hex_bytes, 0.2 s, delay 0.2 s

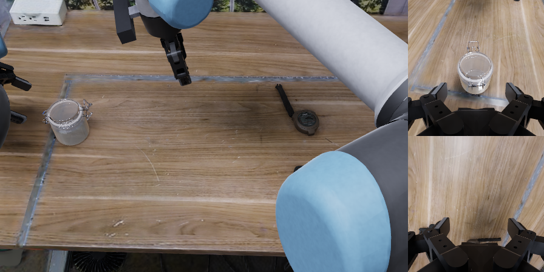R -44 626 617, 20 98 4, -19 -1 98, 85. L -387 743 618, 72 69 8, 12 0 -99, 85. Camera 869, 0 81 58, 100 0 0

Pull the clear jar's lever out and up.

8047FF7FE8008008000028058017FE800800800000
